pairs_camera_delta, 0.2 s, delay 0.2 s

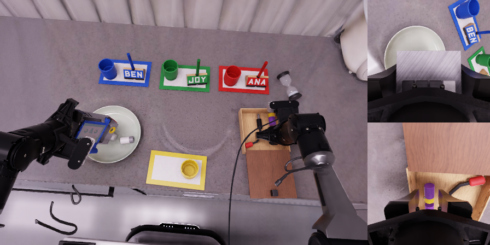R 298 47 741, 12 18 98, -99 5 12, 34. L -280 9 596, 3 -17 98, 51 -84 -16, 70. Camera 762, 1 -35 -94

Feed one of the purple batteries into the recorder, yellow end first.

R: grip=-1 | L: position x=-2 y=+0 z=+0 rotation rx=-0.3 ry=+0.2 rz=-1.7 grip=-41
